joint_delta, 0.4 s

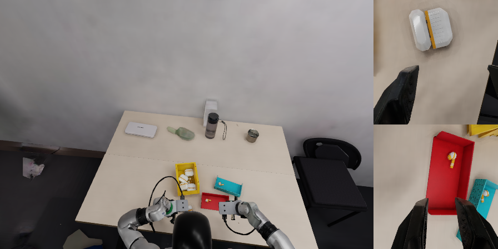R joints -37 -106 33 -30 36 10 43, 245 -172 116, 31 42 -85, 93 4 36, 27. L joints -61 50 -38 -41 -21 86 -57, 217 50 71, 4 -44 -90, -99 -10 0, 69. Camera -85 33 1073, 66 -1 -75, 3 -100 3

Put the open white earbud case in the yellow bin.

R500500500500500500500499 L524451584517288559741499
